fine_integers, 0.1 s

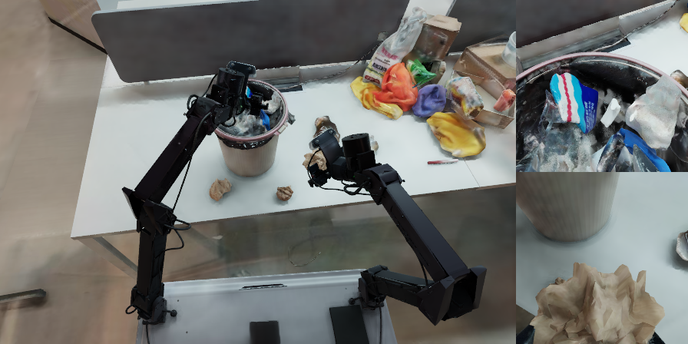R 324 -182 221, 63 37 -69, 51 -86 0, 61. L 506 17 316, 78 -28 -56, -34 -94 0, 57. Camera -158 13 957, 54 -2 -84, -7 -100 -1
32397,-18209,22066,-26105,-7121,-11245,6053,50649,1660,31603,25983,-4489,13841,5678

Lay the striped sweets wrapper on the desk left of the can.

32383,-18219,22069,-26099,-7122,-11223,1996,51446,1765,30600,26198,-4232,13922,5722
